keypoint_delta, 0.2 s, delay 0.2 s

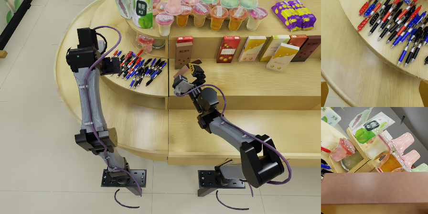R 88 630 544, -40 -18 90, 62 -78 12, 78. L -248 594 536, -8 82 57, 99 0 15, 92. Camera 944, -2 86 51, 100 2 0

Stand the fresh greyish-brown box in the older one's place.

R557455542558505523568603520 L498498496504503499495502497
